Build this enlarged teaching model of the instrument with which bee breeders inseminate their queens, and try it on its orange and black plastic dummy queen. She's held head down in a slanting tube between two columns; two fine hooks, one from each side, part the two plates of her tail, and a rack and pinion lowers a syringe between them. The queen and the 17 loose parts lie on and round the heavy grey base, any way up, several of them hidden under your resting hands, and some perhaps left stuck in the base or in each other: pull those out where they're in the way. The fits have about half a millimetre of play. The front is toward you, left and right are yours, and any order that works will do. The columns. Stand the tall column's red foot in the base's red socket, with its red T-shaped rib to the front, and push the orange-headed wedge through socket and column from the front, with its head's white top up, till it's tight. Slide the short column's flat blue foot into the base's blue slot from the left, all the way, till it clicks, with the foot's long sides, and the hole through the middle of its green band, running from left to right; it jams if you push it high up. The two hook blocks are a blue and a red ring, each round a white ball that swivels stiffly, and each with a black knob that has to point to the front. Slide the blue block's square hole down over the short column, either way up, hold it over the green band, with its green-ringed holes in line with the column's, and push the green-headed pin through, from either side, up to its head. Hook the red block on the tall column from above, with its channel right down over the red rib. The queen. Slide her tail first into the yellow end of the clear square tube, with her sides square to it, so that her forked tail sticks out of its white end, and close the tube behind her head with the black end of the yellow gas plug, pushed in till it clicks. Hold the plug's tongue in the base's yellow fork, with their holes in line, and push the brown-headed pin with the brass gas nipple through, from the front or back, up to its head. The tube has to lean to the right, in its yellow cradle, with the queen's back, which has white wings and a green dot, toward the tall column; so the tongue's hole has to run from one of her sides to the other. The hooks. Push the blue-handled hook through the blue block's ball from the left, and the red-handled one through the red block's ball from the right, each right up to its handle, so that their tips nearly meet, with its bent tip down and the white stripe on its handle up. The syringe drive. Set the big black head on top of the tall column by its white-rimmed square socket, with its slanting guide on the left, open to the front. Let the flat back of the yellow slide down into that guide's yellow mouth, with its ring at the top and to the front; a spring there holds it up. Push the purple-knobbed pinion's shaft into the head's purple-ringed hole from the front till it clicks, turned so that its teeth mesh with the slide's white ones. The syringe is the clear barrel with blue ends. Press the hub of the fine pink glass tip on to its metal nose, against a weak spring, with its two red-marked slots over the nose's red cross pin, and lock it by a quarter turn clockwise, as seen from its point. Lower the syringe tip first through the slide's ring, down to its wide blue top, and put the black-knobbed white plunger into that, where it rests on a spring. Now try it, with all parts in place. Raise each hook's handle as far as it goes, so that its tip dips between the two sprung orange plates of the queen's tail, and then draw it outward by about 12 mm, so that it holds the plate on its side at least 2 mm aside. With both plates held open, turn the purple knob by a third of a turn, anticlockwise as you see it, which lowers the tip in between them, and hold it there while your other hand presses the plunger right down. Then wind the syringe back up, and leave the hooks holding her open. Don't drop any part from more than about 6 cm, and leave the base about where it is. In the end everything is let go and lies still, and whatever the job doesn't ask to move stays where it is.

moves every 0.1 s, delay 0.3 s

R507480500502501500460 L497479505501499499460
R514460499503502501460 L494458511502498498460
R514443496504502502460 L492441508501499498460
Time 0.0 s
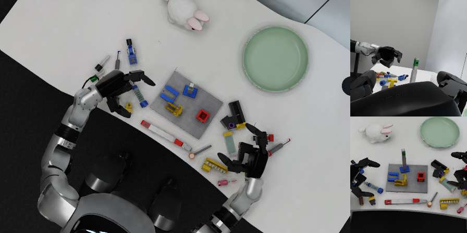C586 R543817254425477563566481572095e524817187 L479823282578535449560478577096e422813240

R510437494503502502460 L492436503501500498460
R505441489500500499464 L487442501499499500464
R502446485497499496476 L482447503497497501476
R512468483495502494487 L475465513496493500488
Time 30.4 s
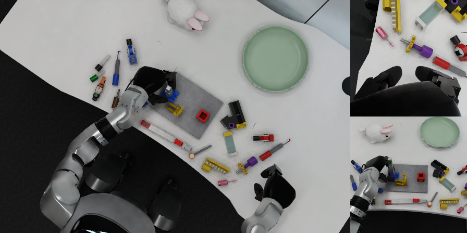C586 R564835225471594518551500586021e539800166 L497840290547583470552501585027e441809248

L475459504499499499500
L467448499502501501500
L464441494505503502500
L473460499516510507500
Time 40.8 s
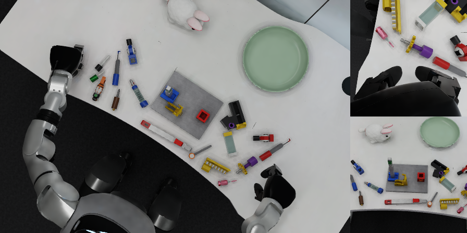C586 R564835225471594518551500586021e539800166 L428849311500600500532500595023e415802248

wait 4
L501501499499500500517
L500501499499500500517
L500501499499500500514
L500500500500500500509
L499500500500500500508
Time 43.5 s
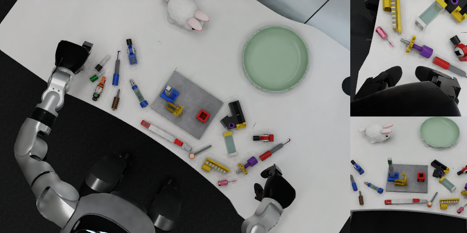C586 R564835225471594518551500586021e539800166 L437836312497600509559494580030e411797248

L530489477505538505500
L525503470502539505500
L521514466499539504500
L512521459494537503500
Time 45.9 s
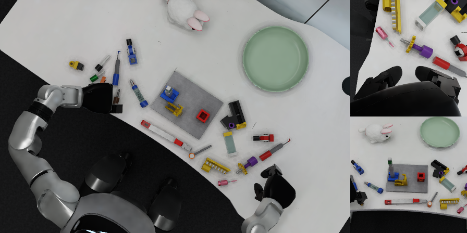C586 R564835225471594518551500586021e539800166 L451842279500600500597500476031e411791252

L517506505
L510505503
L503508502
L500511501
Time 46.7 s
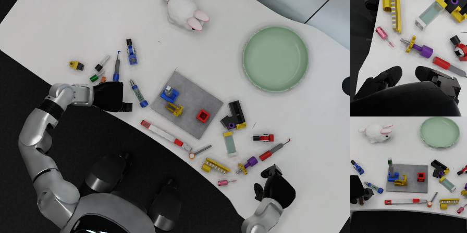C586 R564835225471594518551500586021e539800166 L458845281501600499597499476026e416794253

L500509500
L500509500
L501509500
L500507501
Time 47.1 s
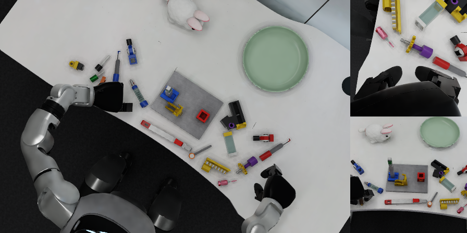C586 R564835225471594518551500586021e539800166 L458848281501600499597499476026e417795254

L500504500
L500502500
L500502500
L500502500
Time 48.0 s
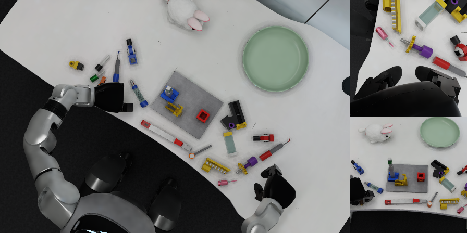C586 R564835225471594518551500586021e539800166 L458850281501600500597499476026e418796254

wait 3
L500502500500499500476
L500502500500499500476
L499501499499500501485
L499501498499500501489
L499501498499500500489
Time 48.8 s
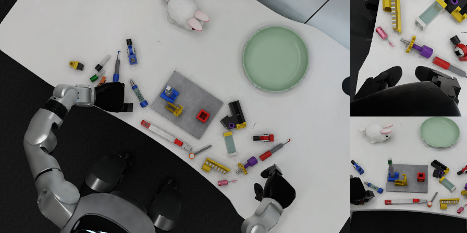C586 R564835225471594518551500586021e539800166 L459850281501600501597499476015e418796254

L499500499499500500489
L499501499
hold
hold
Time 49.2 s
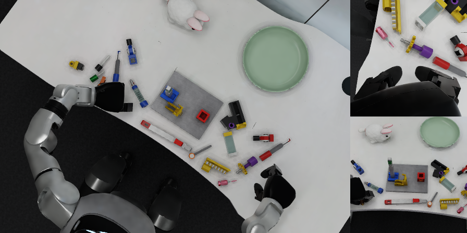C586 R564835225471594518551500586021e539800166 L459850281500600500597500476015e418796254

hold
L500493499
L500484499
L509477505506494498490
L521471513512488494490
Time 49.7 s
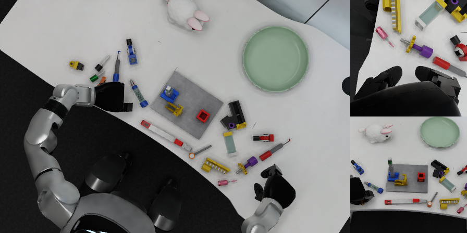C586 R564835225471594518551500586021e539800166 L458850281500600500597500477015e417796253

L525466513513477493490
L524461512511469492490
L516476506504464492490
L509493503499462492490
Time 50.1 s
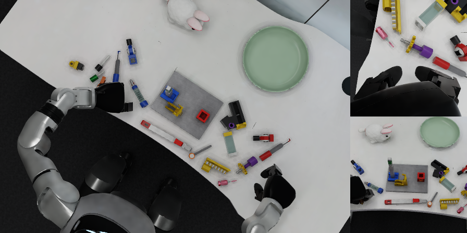C586 R564835225471594518551500586021e539800166 L460845282497600507599504488015e413797250

L500507498495463494490
L494509495494465495490
L496502500498478497490
L499495504502490498490
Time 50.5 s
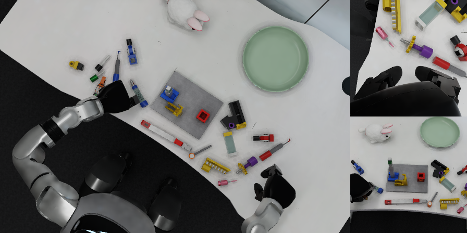C586 R564835225471594518551500586021e539800166 L463844281498600503595501532015e409802243

L502492507504497498490
L503493505503500498490
L503494504503500498490
L503494504503500498490
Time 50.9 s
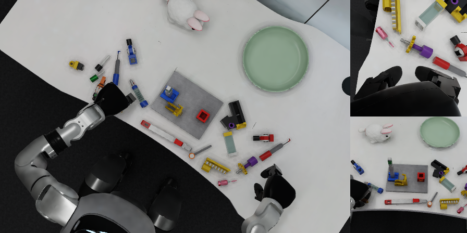C586 R564835225471594518551500586021e539800166 L461846279499600498587502550015e409806239

L502494504503500499490
L502496502
L501498501
hold
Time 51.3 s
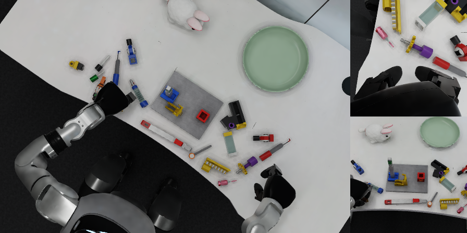C586 R564835225471594518551500586021e539800166 L461846280500600500587500550015e409806239

hold
L500503500
L500507500
L500508500
L500510499
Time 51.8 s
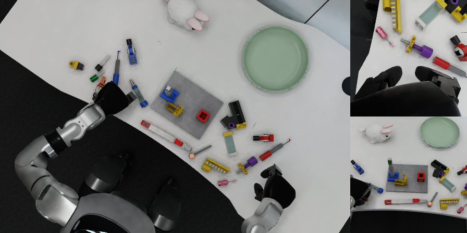C586 R564835225471594518551500586021e539800166 L462845280500600501587499550015e409806239

L500510499
L500508498
L500508498
L500509498
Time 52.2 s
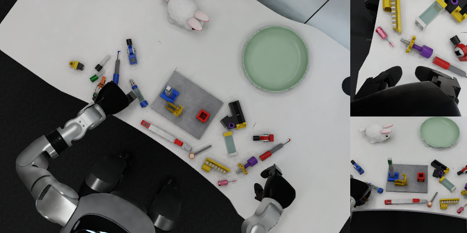C586 R564835225471594518551500586021e539800166 L462847281501600502587499550015e410807239

L500509498
L500506498
L500504498
L500503498
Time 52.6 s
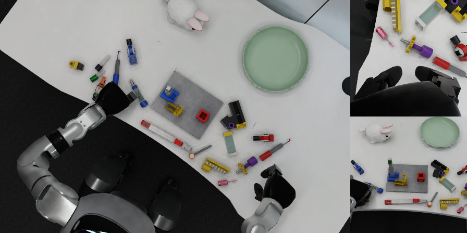C586 R564835225471594518551500586021e539800166 L462849281500600502587499550015e410807238

L500503498
L500503498
L500502498
hold
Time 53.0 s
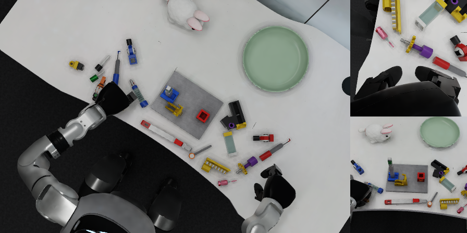C586 R564835225471594518551500586021e539800166 L462850281500600501587499550015e411807238

hold
L500501499499500500518
L500501499499500500518
L500501499499500500514
L499501499500500500509
L499501499500500500508
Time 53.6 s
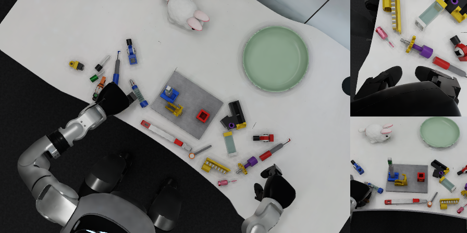C586 R564835225471594518551500586021e539800166 L462850281500600501587499550018e411807238

L499501499499499500507
L498501499499499500506
L498501499499499500506
L498501500500500501506
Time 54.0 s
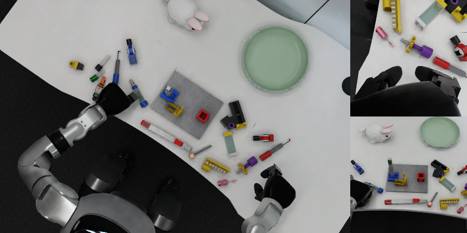C586 R564835225471594518551500586021e539800166 L462850281501600502587498549021e411807238

L499501500500500501506
L499501500500500501506
L499501500500500500506
L499494500500500500506
L499487500500500500506
L500481500500500500506
L504476502501500498505
L499464506498501496505
L493455508493501495505
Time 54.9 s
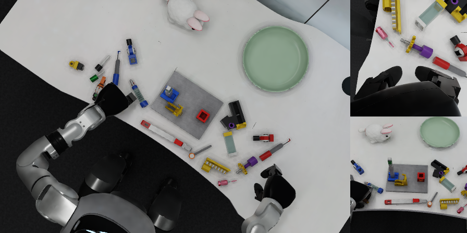C586 R564835225471594518551500586021e539800166 L460848280498600499587502550023e409806239

L494470509493502493505
L500489507495501492500
L500502508497500493500
L500502509499500494500
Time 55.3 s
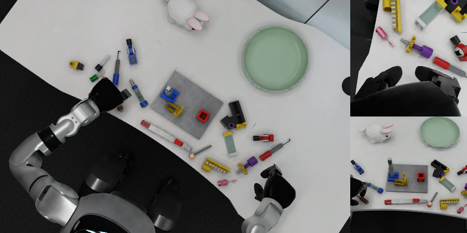C586 R564835225471594518551500586021e539800166 L457838281500600492587505550023e407802240

L501501508500500495500
L502501507500500495500
L502501507500500495500
L502501507500501495500
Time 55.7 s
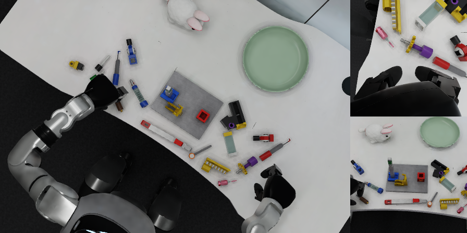C586 R564835225471594518551500586021e539800166 L455841282503599486587504550023e406801241

L503500506500501495500
L504497505501501496500
L505495504502500496500
L506494505502500497500
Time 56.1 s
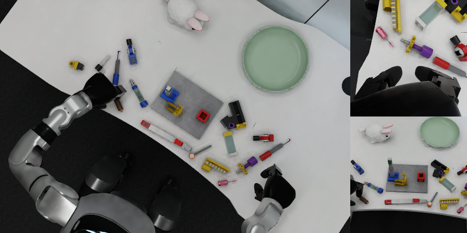C586 R564835225471594518551500586021e539800166 L454843283506599484587503550023e407802241

L506493505502500497500
L505494504502500497500
L503496503
L502496503
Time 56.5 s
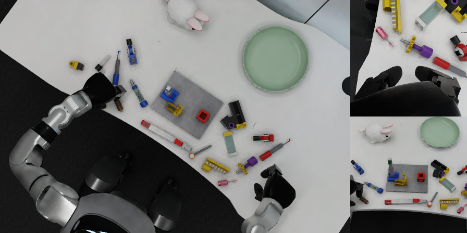C586 R564835225471594518551500586021e539800166 L455843284507598484587502550023e407802241

L502497502
L501498501
hold
hold
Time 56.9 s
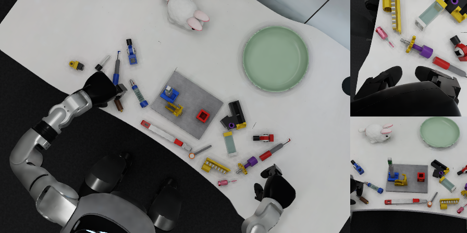C586 R564835225471594518551500586021e539800166 L455842284508598485587500550023e407802242

hold
L505502497500502500500
L510504493500505500500
L514505490500506501500
L514506489500507501500
L509509492500505501500
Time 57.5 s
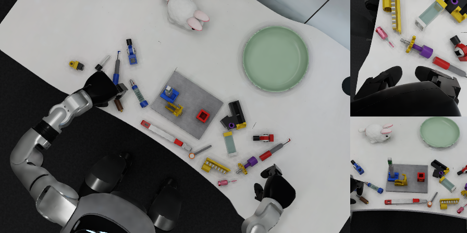C586 R564835225471594518551500586021e539800166 L457842284510598485587499549023e408802242

L504512495500503502500
L500510498
L499510499
L499510498
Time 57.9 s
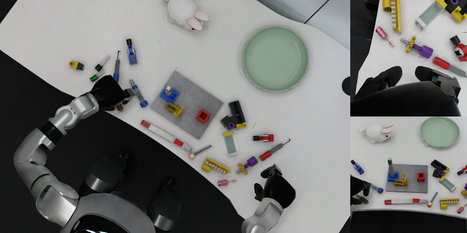C586 R564835225471594518551500586021e539800166 L461844281509598484590499544023e409804242

L500510498
L500510498
L499511498
L499510498
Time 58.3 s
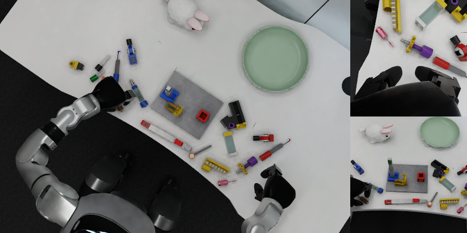C586 R564835225471594518551500586021e539800166 L461847281509598484590499544023e410804242

L500507498
L500505498
L500503499
L499503499
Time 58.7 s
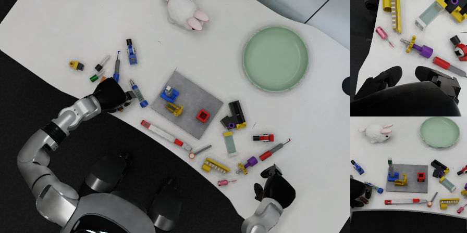C586 R564835225471594518551500586021e539800166 L461849280508598484590499544023e411805242

L499503499
L500502499
L499502499
L499502499
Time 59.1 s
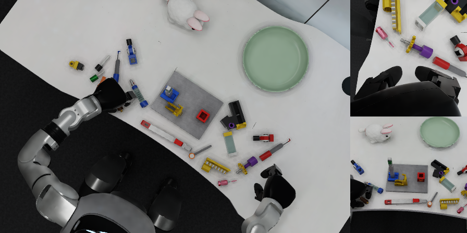C586 R564835225471594518551500586021e539800166 L461850280508598484590499543023e411805242

L499502499
L499502499
L499502499
L499502499
L499502499
L499502499500499500475
L499502498500499500475
L500501499500499500484
L500500498499500500488
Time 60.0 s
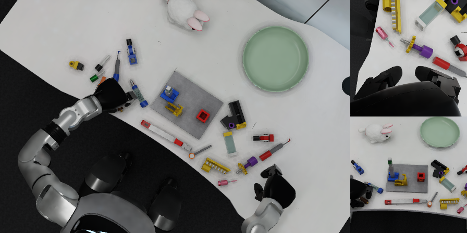C586 R564835225471594518551500586021e539800166 L461850280507599484590500543019e411805242

L500500498499500500488
L500500499499500500488
hold
hold
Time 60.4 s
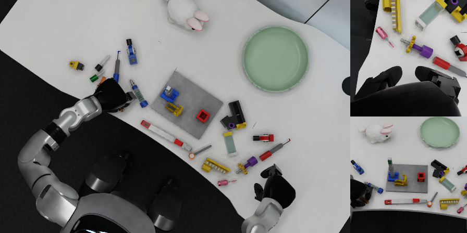C586 R564835225471594518551500586021e539800166 L461850280508599485590500543015e411805241

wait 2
L500494500
L500487500
L502484500501496499490
L504482504502491498490
L503488505502492498490
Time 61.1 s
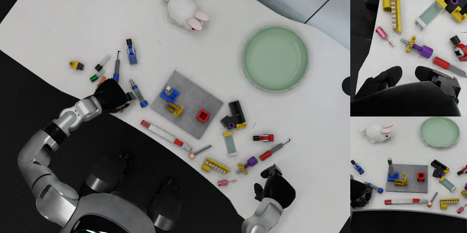C586 R564835225471594518551500586021e539800166 L461850279506598482590502543015e411805241

L503492505502496498490
L502495504
L502496503
L502496502
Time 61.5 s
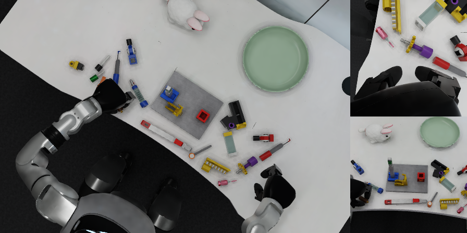C586 R564835225471594518551500586021e539800166 L461846279507598484587502549015e410805240

L502496502
L502496502
L501498502
L501499501
hold
